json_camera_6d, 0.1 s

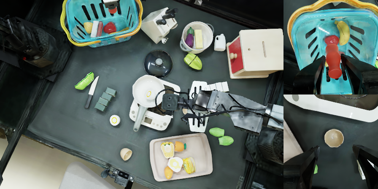R 173 49 637, -2 14 99, 11 -98 14, 60. L -101 -304 597, 3 14 99, 20 97 -15, 27. Camera 706, 1 -15 -99
{"right": {"position": [0.173, 0.049, 0.637], "rotation": [-0.994, -0.107, -0.001, 0.105, -0.984, 0.142], "gripper": 0.060}, "left": {"position": [-0.101, -0.304, 0.597], "rotation": [0.980, -0.201, -0.003, 0.198, 0.969, -0.146], "gripper": 0.027}}

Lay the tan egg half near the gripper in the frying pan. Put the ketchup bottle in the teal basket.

{"right": {"position": [0.174, 0.053, 0.655], "rotation": [-0.995, -0.102, 0.012, 0.103, -0.984, 0.146], "gripper": 0.061}, "left": {"position": [-0.081, -0.304, 0.627], "rotation": [0.980, -0.196, 0.025, 0.198, 0.970, -0.140], "gripper": 0.000}}
